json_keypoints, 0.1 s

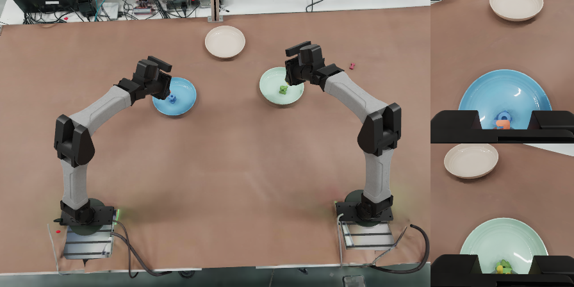R 532 -286 109, 65 29 -70, 41 -91 0, 18. L 490 232 96, 59 -36 -72, -52 -86 0, 17. Camera -106 6 1023, 36 2 -93, -1 -100 -3
{"right": {"points": [454.6, -321.5, 193.2, 524.6, -268.9, 109.0, 540.3, -303.9, 108.9]}, "left": {"points": [418.6, 274.8, 182.9, 480.0, 215.7, 96.5, 499.3, 247.6, 96.4]}}

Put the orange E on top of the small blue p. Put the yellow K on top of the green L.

{"right": {"points": [465.9, -315.3, 166.4, 537.6, -263.7, 83.3, 552.0, -295.9, 83.2]}, "left": {"points": [429.6, 268.5, 165.3, 494.6, 208.8, 82.1, 512.7, 238.8, 82.1]}}
